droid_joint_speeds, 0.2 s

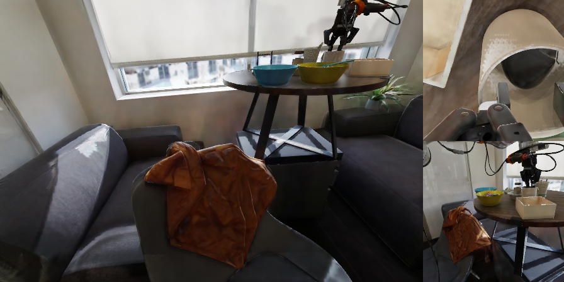R joints -25 41 -16 -52 11 102 -3, 660 -430 99, 13 -8 -99, 54 84 0, 36. Camera 178 525 147, 77 -42 -48, -51 -86 -6

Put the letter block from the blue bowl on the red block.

[0.02, -0.21, 0.15, 0.03, -0.06, -0.26, -0.54, 0.58]
